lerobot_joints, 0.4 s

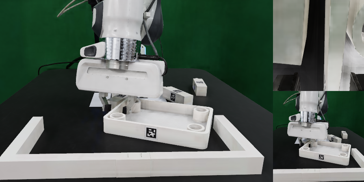R joints 3 30 -13 -148 -18 188 81, 441 -60 25, 17 -8 -98, 43 90 0, 35. Camera 1004 -89 232, -95 13 -28, 13 99 1
{"j1.pos": 3.2, "j2.pos": 30.1, "j3.pos": -12.7, "j4.pos": -147.9, "j5.pos": -17.7, "j6.pos": 188.4, "j7.pos": 80.7, "grip.pos": 43}

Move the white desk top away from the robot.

{"j1.pos": 3.2, "j2.pos": 30.9, "j3.pos": -12.7, "j4.pos": -147.3, "j5.pos": -17.7, "j6.pos": 188.8, "j7.pos": 80.7, "grip.pos": 43}
